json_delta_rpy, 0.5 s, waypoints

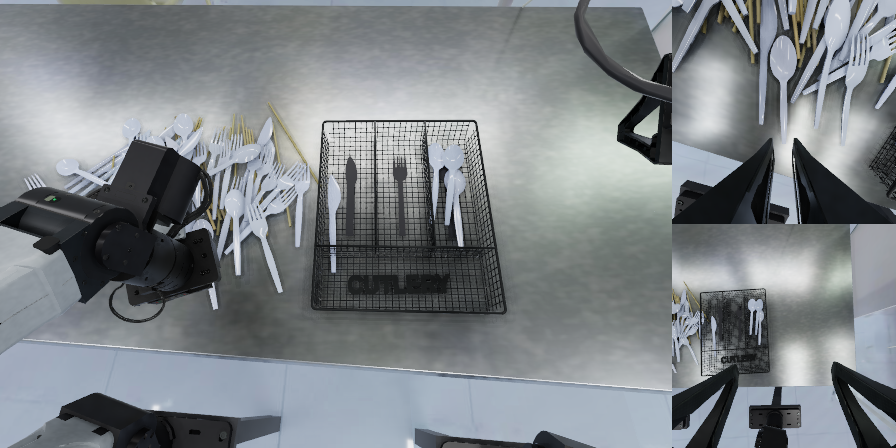R 271 -274 319, 49 1 -87, 1 -100 -1, 98. L 210 202 68, 19 8 -98, 37 -93 0, 22. Camera 62 -25 560, 43 8 -90, 8 -100 -5

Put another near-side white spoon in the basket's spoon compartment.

{"right": {"position": {"x": -0.1, "y": 0.1, "z": 0.0}}, "left": {"position": {"x": 3.8, "y": 1.8, "z": -66.4}, "rotation": {"roll": -0.1, "pitch": -0.1, "yaw": -0.2}, "grip": 0.24}}
